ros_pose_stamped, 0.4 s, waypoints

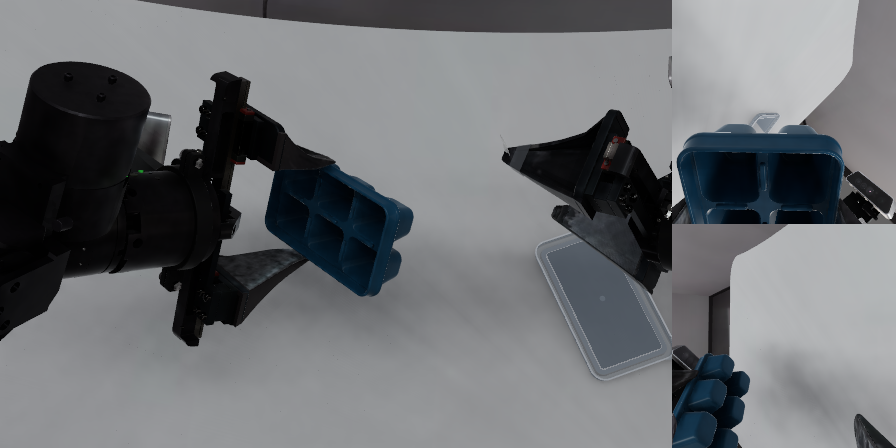R 351 -143 131, 42 78 -46, 1 -51 -86, 87. L 332 13 120, 39 -72 -57, 70 -18 70, 64. Camera 72 -24 684, 41 3 -91, 7 -100 0
right_pose: {position: {x: 0.3513, y: -0.1431, z: 0.1313}, orientation: {x: -0.848, y: 0.103, z: -0.186, w: 0.485}}
right_gripper: {position: 0.0869}
left_pose: {position: {x: 0.3324, y: 0.0132, z: 0.1202}, orientation: {x: 0.767, y: 0.443, z: -0.016, w: 0.463}}
left_gripper: {position: 0.0645}

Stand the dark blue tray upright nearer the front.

right_pose: {position: {x: 0.3071, y: -0.1907, z: 0.0844}, orientation: {x: -0.921, y: -0.047, z: -0.271, w: 0.277}}
right_gripper: {position: 0.0880}
left_pose: {position: {x: 0.2674, y: 0.0401, z: 0.0811}, orientation: {x: 0.755, y: 0.630, z: -0.007, w: 0.184}}
left_gripper: {position: 0.0514}
